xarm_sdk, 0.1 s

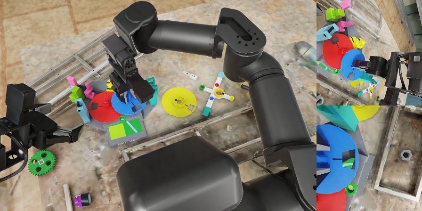R 456 -16 215, 1 0 -100, -27 96 0, 29. L 376 160 327, 50 -65 -57, -79 -61 0, 107. Camera 12 44 877, 48 -18 -86, -35 -94 0
right.set_servo_cartesian([456.2, -15.7, 214.6, -179.9, 0.3, -164.5])
right.set_gripper_position(234)
left.set_servo_cartesian([376.2, 160.3, 327.4, 179.8, -54.9, -52.3])
left.set_gripper_position(850)

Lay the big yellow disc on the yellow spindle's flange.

right.set_servo_cartesian([456.9, -15.4, 242.7, -180.0, 0.6, -164.3])
right.set_gripper_position(241)
left.set_servo_cartesian([376.2, 160.2, 327.3, 179.9, -54.9, -52.3])
